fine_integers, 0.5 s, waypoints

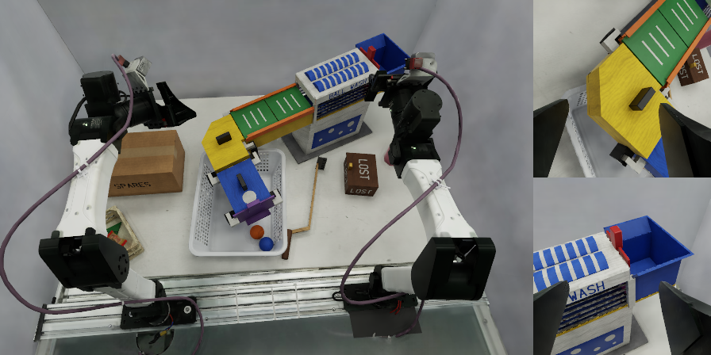R 456 -335 378, 99 -5 14, -5 -100 0, 82. L 422 197 330, 67 -64 -37, -45 -75 49, 82. Camera -141 10 932, 51 -3 -86, -7 -100 -1
45606,-33527,37813,20332,-498,23368,8237,42208,19742,32969,21390,-2314,11511,8215

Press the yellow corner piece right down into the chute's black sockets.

45602,-33536,37824,20324,-474,23357,8343,26089,24373,27568,20833,-2011,12359,8349
